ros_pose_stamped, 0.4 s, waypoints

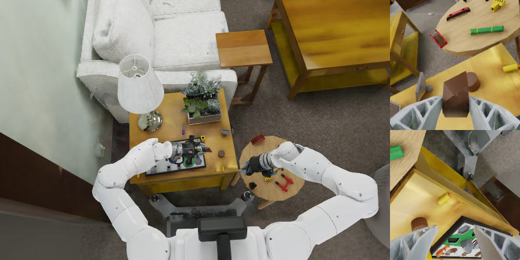R 360 -193 149, 9 56 -83, -68 64 36, 44. L 469 -13 137, 15 -81 -56, -89 15 -44, 24. Camera 17 59 1433, 40 -2 -92, -7 -100 -1
right_pose: {position: {x: 0.3595, y: -0.1932, z: 0.1493}, orientation: {x: -0.337, y: 0.894, z: 0.257, w: 0.146}}
right_gripper: {position: 0.0442}
left_pose: {position: {x: 0.4690, y: -0.0135, z: 0.1367}, orientation: {x: 0.494, y: -0.733, z: 0.428, w: 0.188}}
left_gripper: {position: 0.0235}

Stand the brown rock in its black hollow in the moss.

right_pose: {position: {x: 0.2878, y: -0.2583, z: 0.0913}, orientation: {x: -0.320, y: 0.915, z: 0.121, w: 0.214}}
right_gripper: {position: 0.0441}
left_pose: {position: {x: 0.4853, y: 0.0257, z: 0.0788}, orientation: {x: 0.661, y: -0.627, z: 0.348, w: 0.222}}
left_gripper: {position: 0.0130}
